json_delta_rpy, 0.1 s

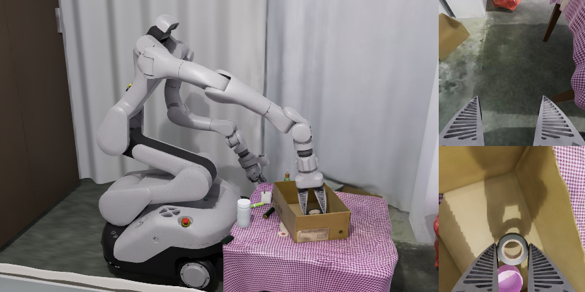R 677 -257 43, 21 0 -98, 98 0 21, 63. L 433 230 -143, 50 1 -86, -2 -100 -2, 119. Base. Camera 681 -1846 878, -22 91 -34, 97 23 0

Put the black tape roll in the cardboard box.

{"right": {"position": {"x": 1.9, "y": -3.3, "z": 0.3}, "rotation": {"roll": -0.3, "pitch": -0.2, "yaw": -0.2}, "grip": 0.46}}
